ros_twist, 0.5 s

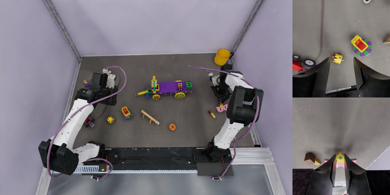R 310 -405 45, 7 -11 -99, 24 -96 12, 15. L 267 238 171, 54 -14 -83, -24 -97 0, 46. Camera -162 12 954, 49 4 -87, 0 -100 -4

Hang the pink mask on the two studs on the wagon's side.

right_twist: {linear: {x: 0.025, y: 0.224, z: 0.154}, angular: {x: -0.29, y: -1.06, z: 0.23}}
right_gripper: {position: 0.000}
left_twist: {linear: {x: 0.000, y: 0.000, z: 0.000}, angular: {x: 0.00, y: 0.00, z: 0.00}}
left_gripper: {position: 0.046}
